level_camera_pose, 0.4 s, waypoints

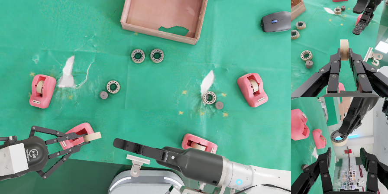R -68 531 -83, -97 7 25, -3 -98 17, 55. L -155 536 -75, 83 52 19, 26 -6 -96, 15. Camera 709, -1 100 5, 100 1 0
R483633229403507525497402517055 L461634231583552519526494404015

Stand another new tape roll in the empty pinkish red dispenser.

R513634230410520538517435574063 L439653226562571535549500413000
